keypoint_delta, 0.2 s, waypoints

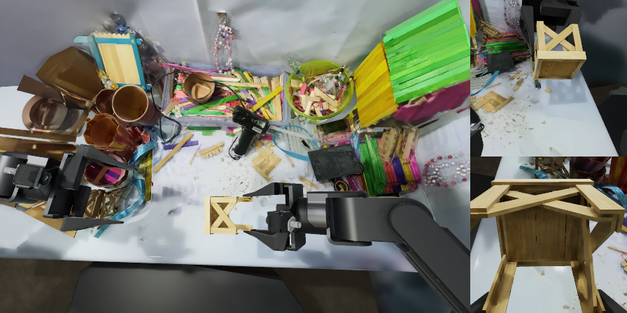R 30 444 19, -86 50 5, -1 -13 99, 59. L -185 400 48, 98 17 -13, -14 0 -99, 86. Camera 603, 1 96 27, 100 -1 0

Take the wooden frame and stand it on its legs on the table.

R519519493475459523491466510 L545515507498484491505485490
